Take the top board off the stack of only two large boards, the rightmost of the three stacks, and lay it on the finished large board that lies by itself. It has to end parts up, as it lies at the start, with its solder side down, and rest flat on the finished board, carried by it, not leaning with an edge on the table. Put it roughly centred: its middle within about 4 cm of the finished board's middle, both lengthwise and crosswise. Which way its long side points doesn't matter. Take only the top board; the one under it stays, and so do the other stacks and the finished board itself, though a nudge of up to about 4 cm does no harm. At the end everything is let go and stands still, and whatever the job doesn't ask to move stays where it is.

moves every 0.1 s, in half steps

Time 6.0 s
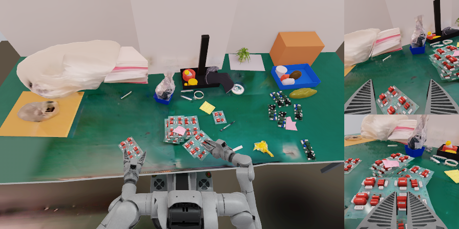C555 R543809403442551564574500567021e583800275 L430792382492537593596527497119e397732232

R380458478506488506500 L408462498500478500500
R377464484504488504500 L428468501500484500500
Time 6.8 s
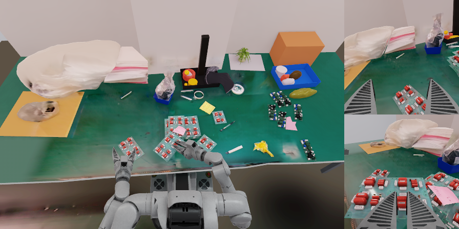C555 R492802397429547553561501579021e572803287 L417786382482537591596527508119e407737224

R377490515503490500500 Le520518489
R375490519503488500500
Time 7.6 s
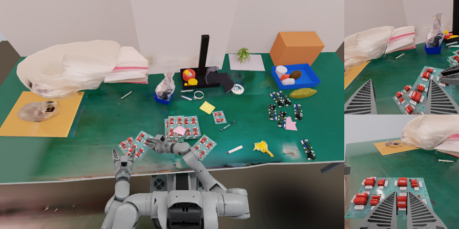C555 R443807405422548540547502588021e549798309 L417786382482537591596527508119e410741222

R377522535503488497500
R385542535501488496500
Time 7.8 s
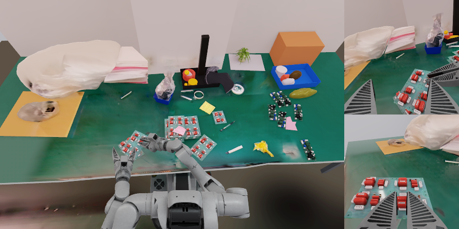C555 R432811408422550537543501590021e543795314 L417786382482537591596527508119e410741222

R394556535500488494500
R419574529500490494500
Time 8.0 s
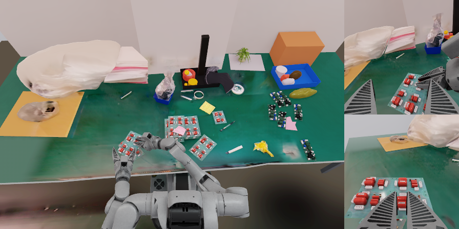C555 R423819411422552534540501592021e538792318 L417786382482537591596527508119e410741222

R439580524500492494500 Le513508493
R466568514 Le513508493
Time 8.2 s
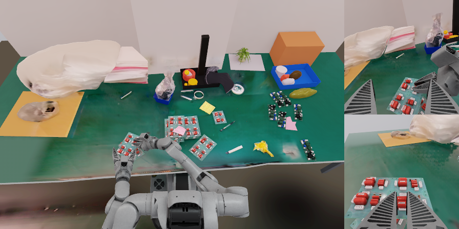C555 R419827414422554532539501592021e535789320 L417786382482537591596527508119e411742222

R479550507500498497500
R487530501
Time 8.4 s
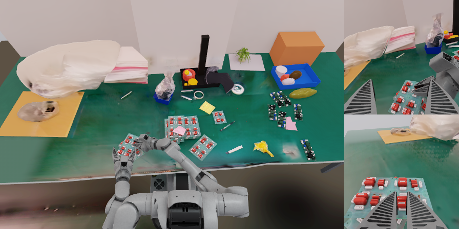C555 R418832414423555532539501592021e534789320 L417786382482537591596527508119e411742222

R490516499e508498511
R492506497e513500513
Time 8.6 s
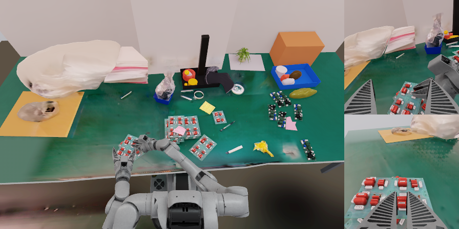C555 R417834414422554531538502592021e535789321 L417786382482537591596527508119e411742222

R500508506
R500504506
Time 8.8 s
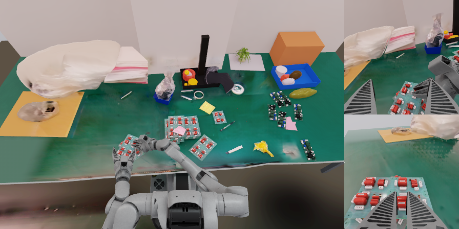C555 R417834414422554531538501592021e535789321 L417786382482537591596527508119e411742222

R499504501
R499504499 Le510504496
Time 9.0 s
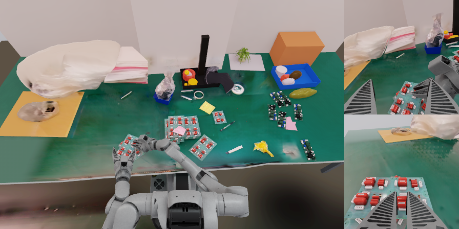C555 R417834414422554531538501592021e535789321 L417786382482537591596527508119e412743222

R499504499 Le510504496
R499504499
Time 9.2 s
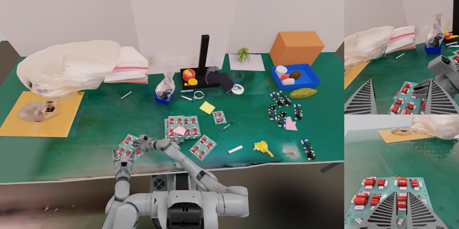C555 R417834414422554531538501592021e535789321 L417786382482537591596527508119e412743222

hold
hold
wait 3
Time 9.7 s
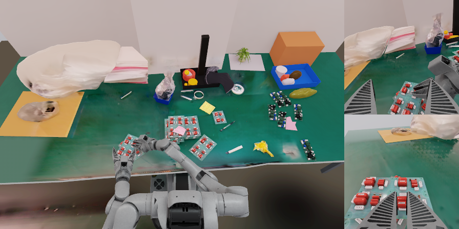C555 R417834414422554531538501592021e535789321 L417786382482537591596527508119e412743222

R500504500501500499514
R500504500501500499511
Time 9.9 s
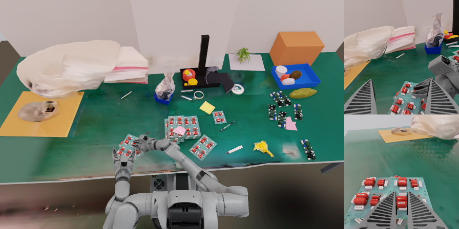C555 R417834414422554532538501592027e535789321 L417786382482537591596527508119e412743222

R499498499501500499509
R497490500
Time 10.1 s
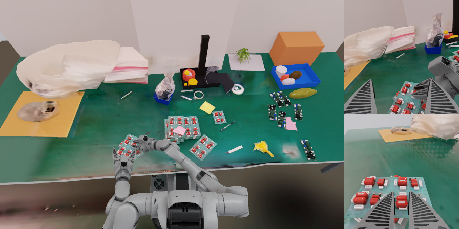C555 R417834414422554532538500592032e535789321 L417786382482537591596527508119e412743222

R504468499500500500513
R510448496500500500513e518500516
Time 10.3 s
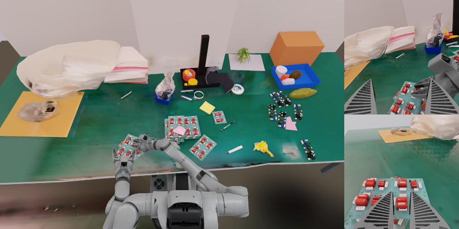C555 R417831414422554532538501592040e536789322 L417786382482537591596527508119e412743222

R526434489500498500517e530506516
R544432488501500499512
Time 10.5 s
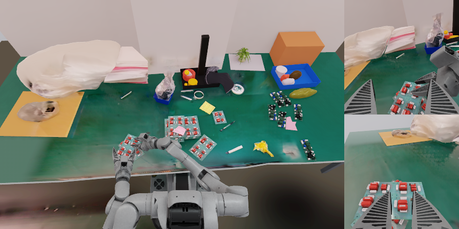C555 R420824412422554531538500593050e539790323 L417786382482537591596527508119e412743222

R530456490500500500507
R513486499
